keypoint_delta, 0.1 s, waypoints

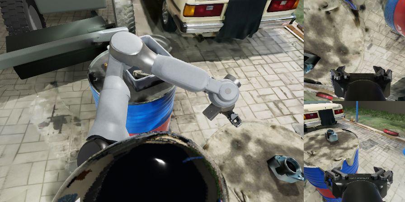R 505 698 -184, 47 57 67, 82 1 -58, 102. L 350 724 520, 39 89 24, -56 2 83, 89. Camera 866, 0 75 66, 100 0 0

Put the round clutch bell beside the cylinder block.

L450495545488501503504498503
